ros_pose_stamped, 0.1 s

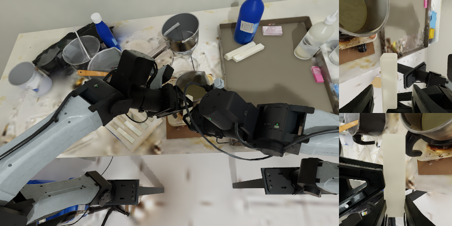R 177 8 235, 42 60 -68, -10 -72 -69, 22. L 214 22 247, 8 -71 -70, -11 -70 70, 46. Camera -8 8 727, 39 10 -92, -5 -99 -14
right_pose: {position: {x: 0.1766, y: 0.0075, z: 0.2352}, orientation: {x: -0.908, y: 0.124, z: -0.183, w: 0.355}}
right_gripper: {position: 0.0216}
left_pose: {position: {x: 0.2135, y: 0.0224, z: 0.2466}, orientation: {x: 0.921, y: -0.034, z: 0.058, w: 0.384}}
left_gripper: {position: 0.0457}

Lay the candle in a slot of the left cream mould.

right_pose: {position: {x: 0.1764, y: 0.0074, z: 0.2351}, orientation: {x: -0.909, y: 0.124, z: -0.182, w: 0.355}}
right_gripper: {position: 0.0082}
left_pose: {position: {x: 0.2151, y: 0.0217, z: 0.2404}, orientation: {x: 0.922, y: -0.027, z: 0.058, w: 0.382}}
left_gripper: {position: 0.0458}
